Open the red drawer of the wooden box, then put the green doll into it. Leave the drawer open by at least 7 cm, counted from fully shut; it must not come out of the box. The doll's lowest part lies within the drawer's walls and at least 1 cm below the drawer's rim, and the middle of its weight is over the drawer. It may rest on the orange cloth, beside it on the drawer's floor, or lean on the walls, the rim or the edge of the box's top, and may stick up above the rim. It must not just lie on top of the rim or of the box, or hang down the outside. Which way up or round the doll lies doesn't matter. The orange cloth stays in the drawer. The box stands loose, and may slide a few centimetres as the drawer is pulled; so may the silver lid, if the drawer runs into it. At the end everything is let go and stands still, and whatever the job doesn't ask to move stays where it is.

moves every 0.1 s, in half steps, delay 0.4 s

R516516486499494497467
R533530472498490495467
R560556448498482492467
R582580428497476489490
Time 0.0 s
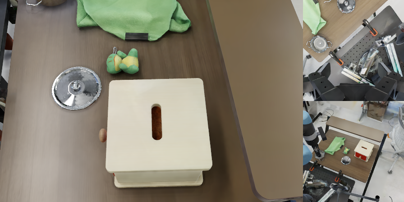C562 R415546351499600499440498420085

R603600410496468486479
R616616397495464484494
R625626390496460482500
R629630385496458482500
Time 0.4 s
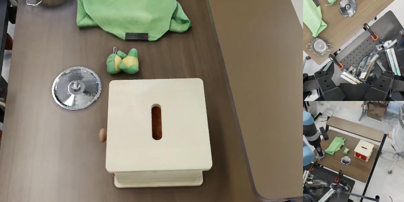C562 R421549347502600498445499417057

R631634382496458482500
R631634382494458481500
R632636380494458481500
R632636380494458481500
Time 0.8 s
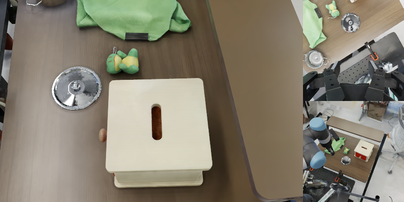C562 R435563335510599497458501409052

R631636382494458481500
R631634382494458481500
R620622394496462482500
R607608405497466485500
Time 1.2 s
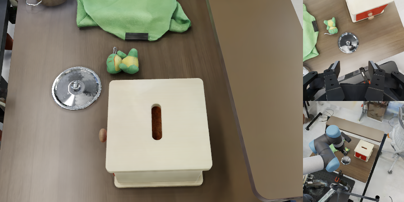C562 R452578320518598497475502403052

R586588424498472487500
R570572437498478490500
R546550457499484493500
R528532472500490496500
